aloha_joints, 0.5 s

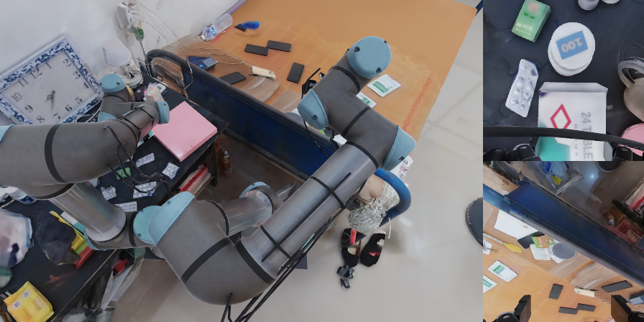R joints 45 -127 110 -94 -70 -42, 374 -275 425, 49 0 -87, -2 100 -1, 88. L joints 97 -84 125 -131 -90 48, 416 410 66, 0 0 -100, 64 77 0, 69. Camera -196 -50 1042, 47 1 -88, 6 -100 2
[1.698, -1.467, 2.185, -2.285, -1.571, 0.832, 0.78, 0.785, -2.216, 1.920, -1.649, -1.222, -0.739, 1.00]

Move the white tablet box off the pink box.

[1.708, -1.367, 2.240, -2.441, -1.571, 0.841, 0.33, 0.785, -2.216, 1.920, -1.649, -1.222, -0.739, 1.00]
